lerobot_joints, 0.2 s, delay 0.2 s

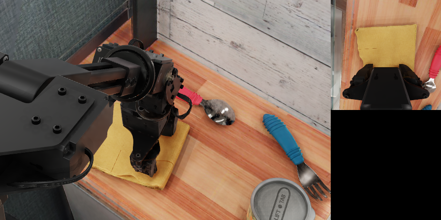R joints 14 13 34 0 43 -91, 270 68 23, 2 1 -100, 96 27 2, 49. Camera 14 -155 601, 44 36 -82, 63 -78 0
{"j1.pos": 14.4, "j2.pos": 13.3, "j3.pos": 33.6, "j4.pos": -0.2, "j5.pos": 42.5, "j6.pos": -91.3, "grip.pos": 100}

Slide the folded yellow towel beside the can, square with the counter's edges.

{"j1.pos": -0.6, "j2.pos": 13.6, "j3.pos": 33.5, "j4.pos": -0.5, "j5.pos": 42.8, "j6.pos": -88.9, "grip.pos": 100}
